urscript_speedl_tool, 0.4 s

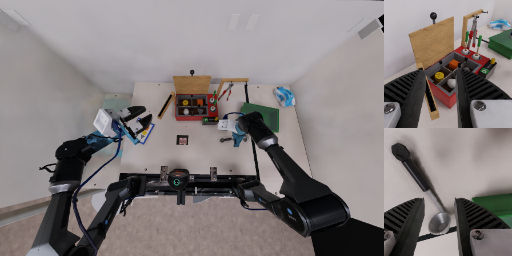R 243 609 153, 16 98 8, 24 -12 96, 33. L -177 424 183, 70 28 66, 69 1 -73, 32. Camera 691, 1 96 28, 100 -1 0

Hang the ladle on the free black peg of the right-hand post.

speedl(in_tool([0.034, -0.031, 0.010, 0.01, -0.10, -0.39]), a=5) # right
rq_move(167) # right
speedl(in_tool([0.000, 0.000, 0.000, 0.00, 0.00, 0.00]), a=5) # left
rq_move(168) # left
